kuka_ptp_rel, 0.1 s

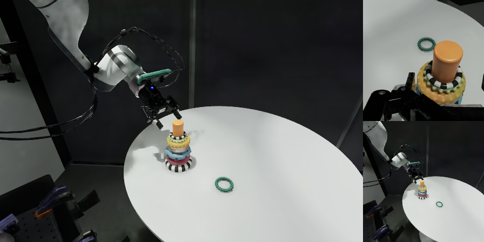R joints 14 26 3 -112 -58 106 -40, 572 -29 169, 2 -82 -57, -100 -3 1, 87. Camera 193 -485 512, 60 64 -49, 72 -69 -2

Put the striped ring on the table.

PTP_REL {A1 -0.18, A2 0.01, A3 0.19, A4 0.00, A5 -0.04, A6 -0.06, A7 0.01}
